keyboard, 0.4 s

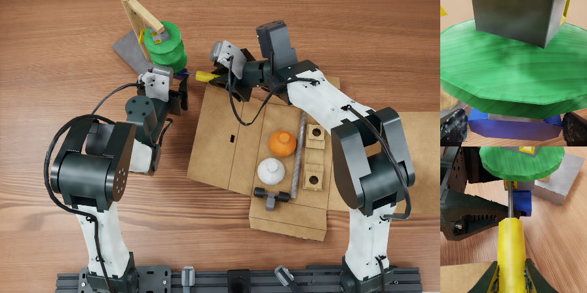R -48 783 432, -83 51 21, 25 0 97, 20. L -157 812 458, 26 20 95, 96 1 -26, 64. Camera 890, -4 95 32, 100 5 0

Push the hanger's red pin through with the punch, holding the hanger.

R> a8 w3 x20 L> d1 x41
